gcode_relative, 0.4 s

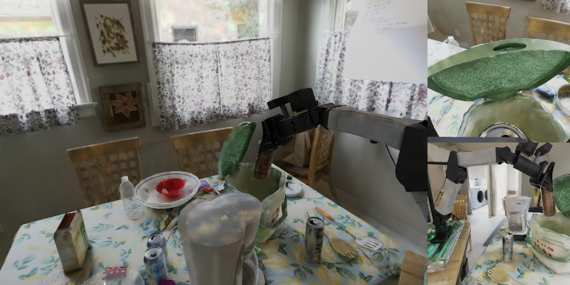R 567 -170 373, 90 -2 -44, -3 -100 -1, 54. Camera 154 550 705, 63 -69 -35, -75 -66 -6

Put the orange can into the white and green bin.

G91 G1 X26.7 Y-17.2 Z-43.6 A0.0 B0.2 C0.5 S48.3
